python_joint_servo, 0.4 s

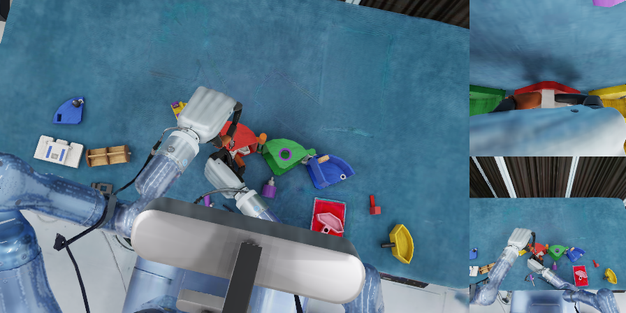R joints 51 -124 18 -50 -101 44 -81, 418 49 20, 77 -13 -62, 16 99 -1, 14, tips 4 103 105, -8 118 132, -13 79 74, -29 85 66, -47 88 59. L joints -91 -58 -7 -125 -5 64 29, 420 51 263, -9 -49 -87, 98 -21 2, 23, tips -2 103 111, 15 126 134, 23 76 92, 36 81 76, 55 87 71. Camera 216 -5 1103, 18 4 -98, 23 -97 0
right.servo_j([0.884, -2.167, 0.308, -0.870, -1.762, 0.774, -1.415])
right.gripper.move(0.014)
right.move_thumb(0.004, 0.103, 0.105)
right.move_index(-0.008, 0.118, 0.132)
right.move_middle(-0.013, 0.079, 0.074)
right.move_ring(-0.029, 0.085, 0.066)
right.move_little(-0.047, 0.088, 0.059)
left.servo_j([-1.584, -1.007, -0.122, -2.190, -0.090, 1.121, 0.498])
left.gripper.move(0.023)
left.move_thumb(-0.002, 0.103, 0.111)
left.move_index(0.015, 0.126, 0.134)
left.move_middle(0.023, 0.076, 0.092)
left.move_ring(0.036, 0.081, 0.076)
left.move_little(0.055, 0.087, 0.071)

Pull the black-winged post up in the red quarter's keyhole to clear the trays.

right.servo_j([0.884, -2.172, 0.307, -0.869, -1.763, 0.774, -1.416])
right.gripper.move(0.000)
left.gripper.move(0.000)
left.move_thumb(-0.002, 0.102, 0.111)
left.move_middle(0.023, 0.076, 0.091)
